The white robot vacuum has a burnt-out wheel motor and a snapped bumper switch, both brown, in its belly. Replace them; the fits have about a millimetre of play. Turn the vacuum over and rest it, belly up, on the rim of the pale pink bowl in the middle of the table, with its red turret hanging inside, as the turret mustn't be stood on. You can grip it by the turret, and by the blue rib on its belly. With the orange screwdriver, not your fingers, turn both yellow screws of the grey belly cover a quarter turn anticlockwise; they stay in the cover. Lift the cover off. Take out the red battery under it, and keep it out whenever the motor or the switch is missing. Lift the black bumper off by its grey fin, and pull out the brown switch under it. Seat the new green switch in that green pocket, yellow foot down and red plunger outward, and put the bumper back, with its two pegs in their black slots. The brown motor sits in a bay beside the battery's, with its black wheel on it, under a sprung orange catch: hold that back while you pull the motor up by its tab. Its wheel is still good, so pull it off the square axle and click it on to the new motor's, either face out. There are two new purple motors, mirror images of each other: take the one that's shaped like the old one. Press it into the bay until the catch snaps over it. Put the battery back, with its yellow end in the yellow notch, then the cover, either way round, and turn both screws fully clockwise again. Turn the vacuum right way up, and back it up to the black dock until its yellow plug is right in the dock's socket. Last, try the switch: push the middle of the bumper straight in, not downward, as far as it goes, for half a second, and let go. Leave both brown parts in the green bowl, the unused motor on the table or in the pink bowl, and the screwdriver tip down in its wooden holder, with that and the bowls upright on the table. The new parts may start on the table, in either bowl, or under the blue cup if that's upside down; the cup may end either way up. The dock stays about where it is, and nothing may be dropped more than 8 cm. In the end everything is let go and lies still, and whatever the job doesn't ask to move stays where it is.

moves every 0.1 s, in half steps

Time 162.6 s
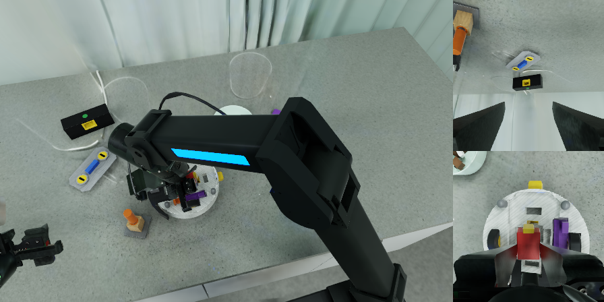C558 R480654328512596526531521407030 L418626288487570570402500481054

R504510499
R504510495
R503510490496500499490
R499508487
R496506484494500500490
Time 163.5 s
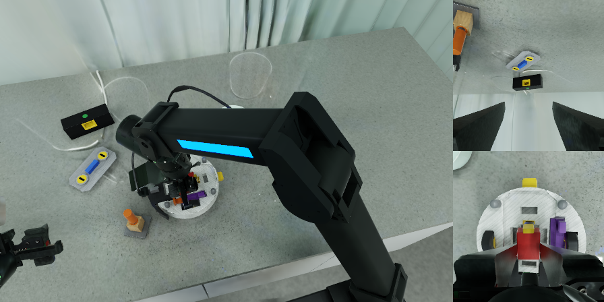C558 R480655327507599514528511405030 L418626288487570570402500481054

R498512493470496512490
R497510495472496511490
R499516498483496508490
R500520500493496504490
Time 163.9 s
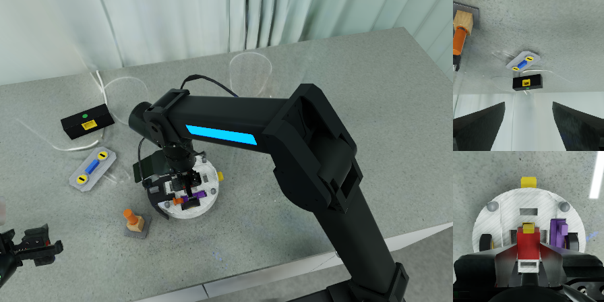C558 R480657328501600502528501404030 L418626288487570570402500481054

R498524499
R501522498
R501522498
R502522499496500499490
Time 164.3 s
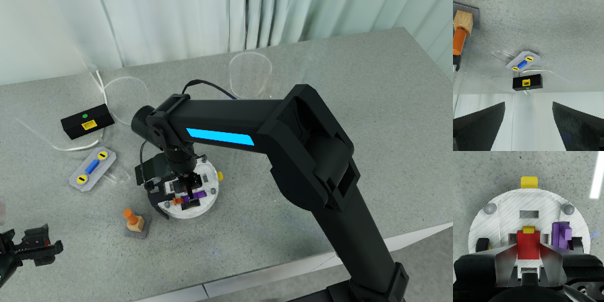C558 R481660328501600502529501404030 L418626288487570570402500481054

R501516498
R501510498
R501504498
R501504498
R501504498
R501504498
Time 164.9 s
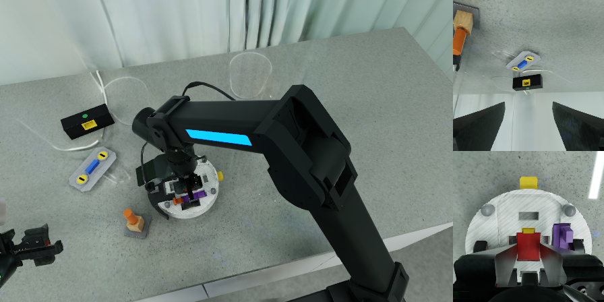C558 R481661328501600501529500404030 L418626288487570570402500481054

R501504498
R501504498
hold
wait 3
R501498498500500500514 L496510515494504500476
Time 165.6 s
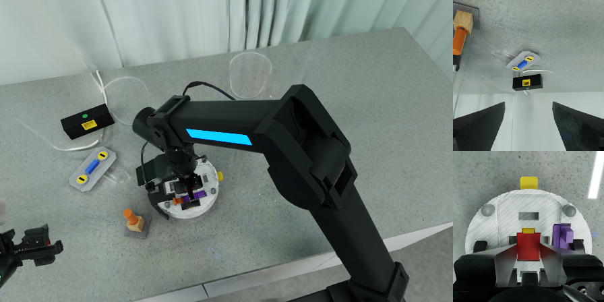C558 R481661328501600501529500404030 L418627288487571569402500482050

R501496498500500500511 L492518531487508503476
R501496498500500500509 L490528553479516507486
R500494500 L489536570473522509500
R501474498 L489552586465528507500
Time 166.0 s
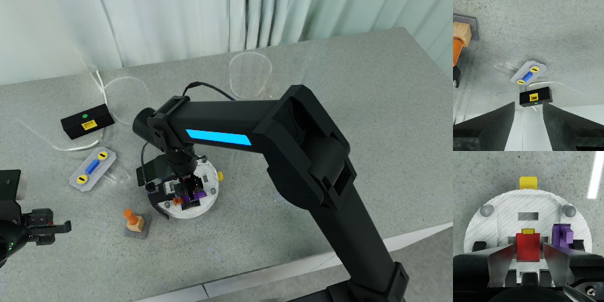C558 R481661328502600500529500404039 L417634299494581558400497493031

R503454497498500499500 L489560592459532507500
R502440501501502502500 L492564597457534507500
R503438505504504507500 L493566594453536506500
R525446507508518515500 L494566590451536505500
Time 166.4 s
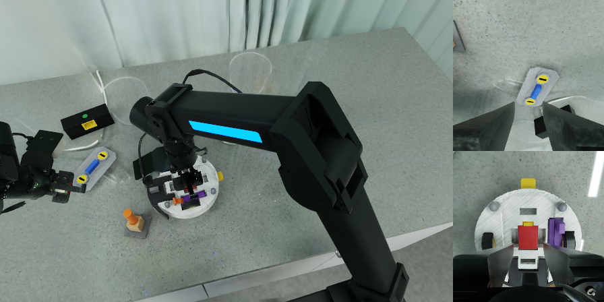C558 R482652328499600501527501404039 L415646319500594534401495516031

R547452509511530522500 L495568586449536505500
R580456511515546529500 L496566582451536505500
R598456514519558536500 L496566578453534504500
R613454510519566538500 L496562561464528503500
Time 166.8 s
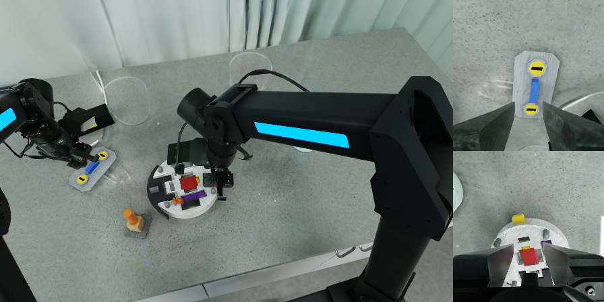C558 R500645327485598511498511401039 L413658339501600508407497537031

R617452511520568541500 L498560547473522501500
R622454508520568541500 L499552520484512500500
R625454507520568541500 L501550502492506500500
R625454507518568540500 L502532492494502498500
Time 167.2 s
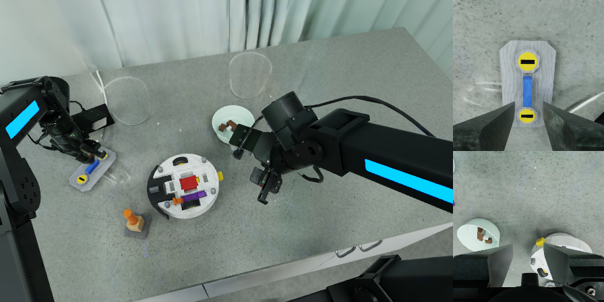C558 R525638327472591532453516413039 L412666344500600501410500544031

R625454507518568540500 L504520495
R623456506518566540500 L504512493
R621456506518564540500 L504510495
R604460505518556534500 L504510495
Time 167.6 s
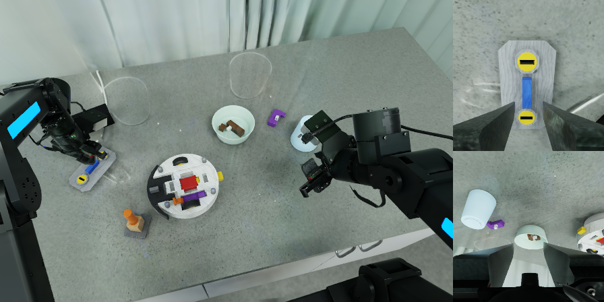C558 R549631327470579554418507443039 L412667344500600501410500544031

R592464504517548528500 L504510493
R568474502513536520500 L504508493
R551480503509526513500 L502504494
R526486503507514506500 L501504496
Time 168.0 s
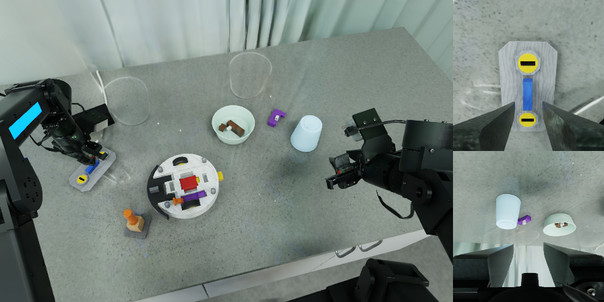C558 R561628328474572564407500463039 L413667344500600500410500544031

R510490503506506502500 L501504496
R501492502 L501502498
R501492502
R501490502
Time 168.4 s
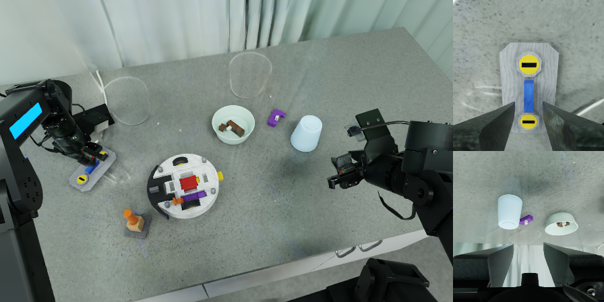C558 R562628327475572565407499464039 L413668344500600499410501544031

R503490505
R503494505
R501496502
hold
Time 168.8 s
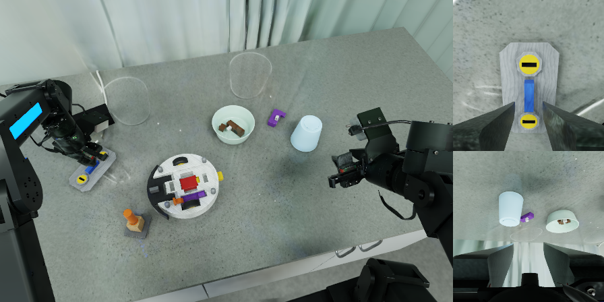C558 R562627328475571566406500465039 L413668344501600499410501544031

hold
hold
hold
L499510502
L499522502502502501500
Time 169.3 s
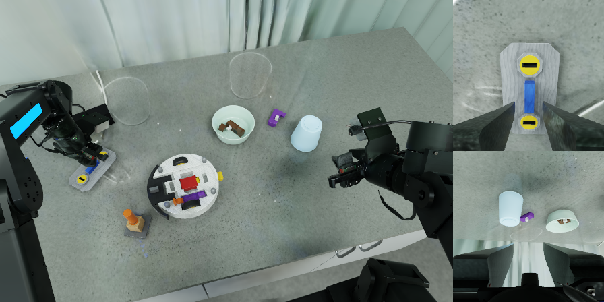C558 R562627328475571566406500465039 L413669343501600499410501544031

L499530502
L499530502
L499518502
L499506502
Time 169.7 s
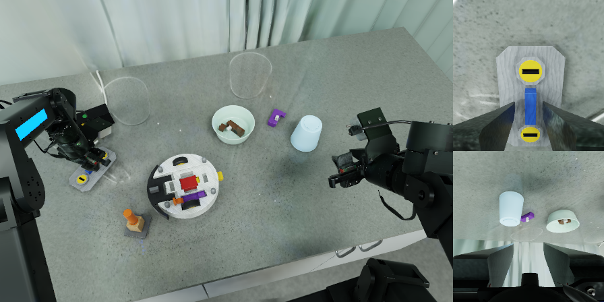C558 R562627328475571566406500465039 L413673343501600499411501545031

L499500502500500500469
L499500502500500500469
L499500502500500500483
L500500500500500500489
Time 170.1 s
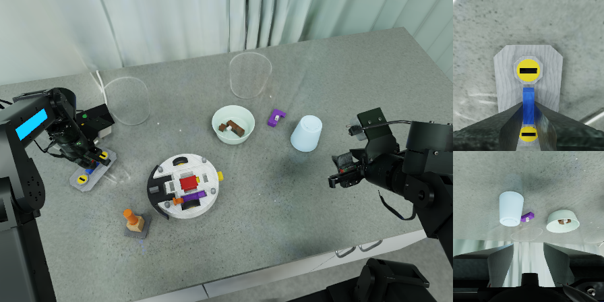C558 R562627328475571566406500465039 L413673343501600499411501545012

L500500500500500500489
L500500500500500500489
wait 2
L501482496
L502464494496500499490
L502440494
L501426496
L503408497
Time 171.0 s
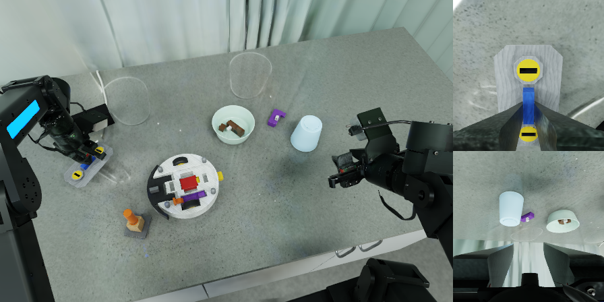C558 R562627328475571566406500465039 L413663343501600498411502545012

L502394499
L519402497502506501490
L535420495502512501490
L565450489502524501490
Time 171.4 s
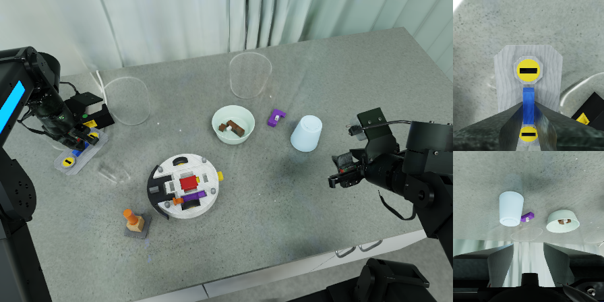C558 R562627328475571566406500465039 L417648342501600499413501549012

L587468484504530501490
L610482478504538501490
L620490479504542501490
L627494476503546503490
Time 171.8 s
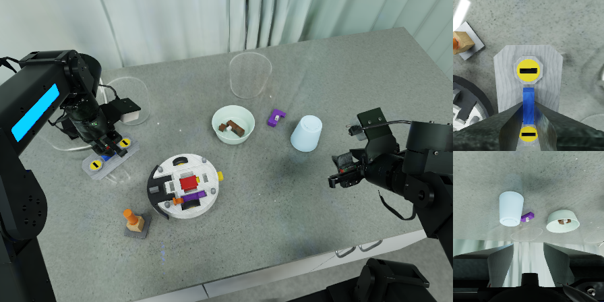C558 R562627328475571566406500465039 L438645337501600498428502569012

L625494474503546503490
L623492473504544501490
L621492473502544501490
L619494474504542501490
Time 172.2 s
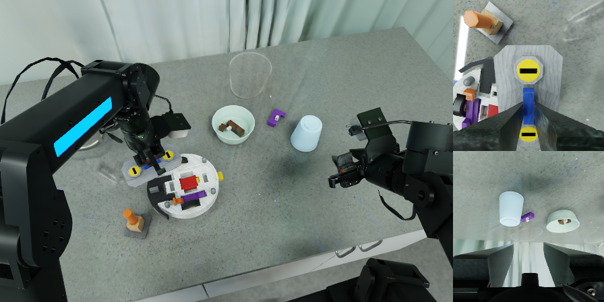C558 R562627328475571566406500465039 L463645331501600498451502587012

L615498473504540501490
L588506480504532501490
L568512487504524501490
L533524494503512503490
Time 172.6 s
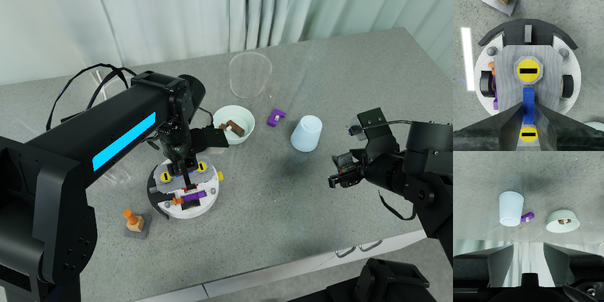C558 R562627328475571566406500465039 L479647327501600499469501595012

L513534497501506502490
L498524501
L497506503
L497498503
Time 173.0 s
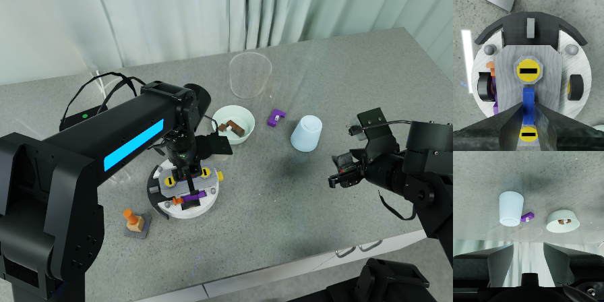C558 R562627328475571566406500465039 L480651327501600498470502595012

L497496503
L497496503
L497496503
L499496502
hold
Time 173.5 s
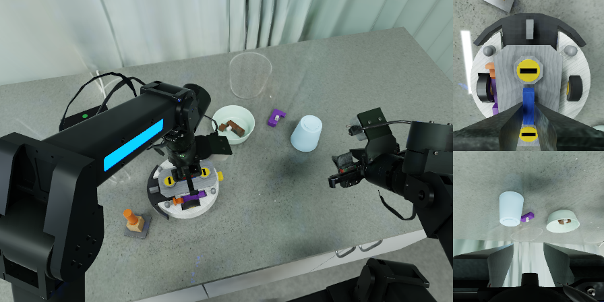C558 R562627328475571566406500465039 L480651327500600499470501595012

hold
hold
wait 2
L500504508515498504490
L500506515533498509490
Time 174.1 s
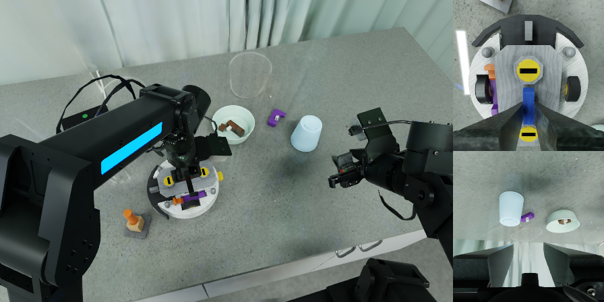C558 R562627328475571566406500465039 L479651327498600504470495595012

L503508513537498510490
L504508507533498509490
L501510502519498505490
L502512501508498500490
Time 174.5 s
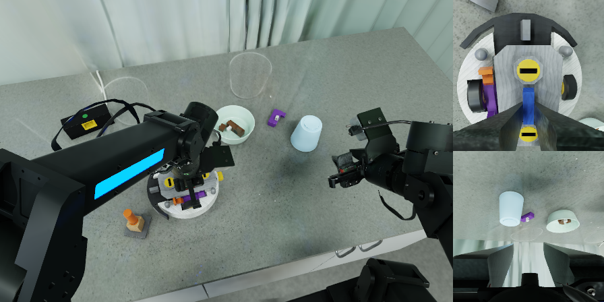C558 R562627328475571566406500465039 L480653327493598520471479593012

L501512502
L502512501
L502508501
L500506500
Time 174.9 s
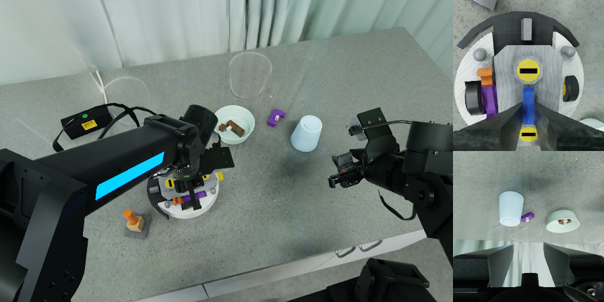C558 R562627328475571566406500465039 L480654327493598521471478593012

L504506495498500499490
L506504491
L505504491
L504504495
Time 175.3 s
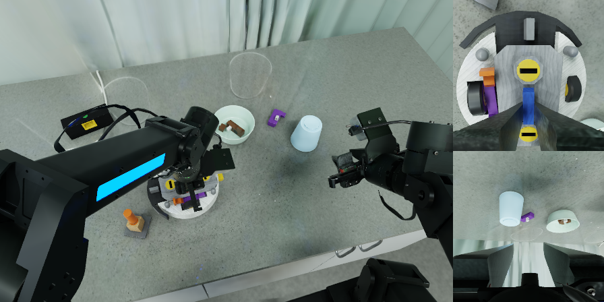C558 R562627328475571566406500465039 L480654326493598521471478593012

L502506492488500497490
L503508490479500494490
L503510490474500491490
L501510490474500491490
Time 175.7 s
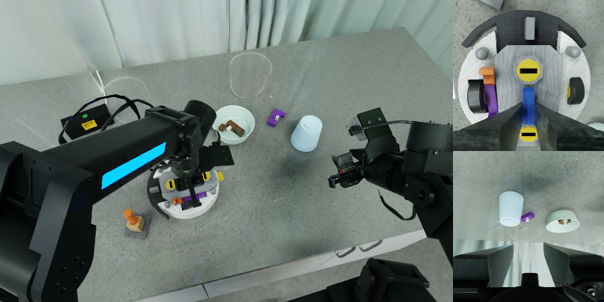C558 R562627328475571566406500465039 L480655327496599511470488595012

L502508494475500491490
L502508499477500492490
L502512501485500496490
L499516502494502498490
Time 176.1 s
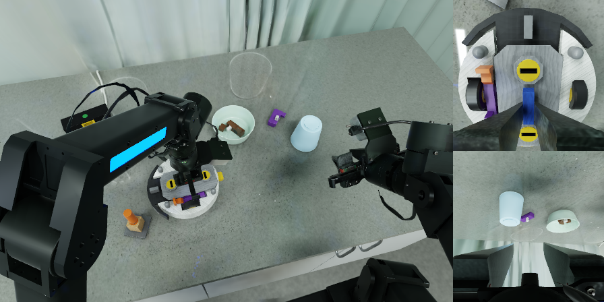C558 R562627328475571566406500465039 L480656327500600501470499595012

L500512500
L500508500
L500506500
L500506500
L500506500
L501506498
L500504500
L500504500
L500504500
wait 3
L500500500500500500519
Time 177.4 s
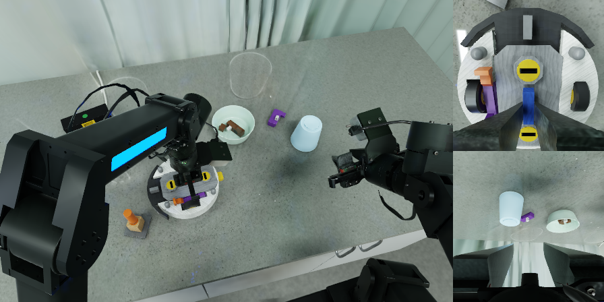C558 R562627328475571566406500465039 L480657327500600501470499595013

L500496500500498500519
L500496500500498500515
L498494501
L496474499499498502500
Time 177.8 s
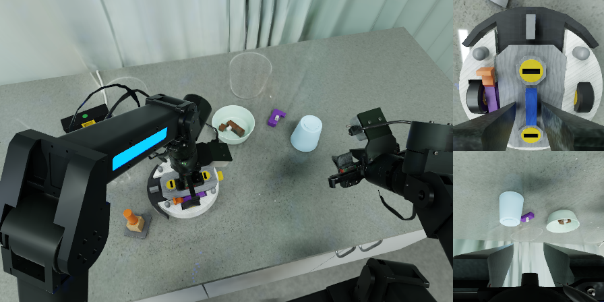C558 R562627328475571566406500465039 L480657327501600500470500595029

L495454496
L493440494
L493434494
L474448482502492501500
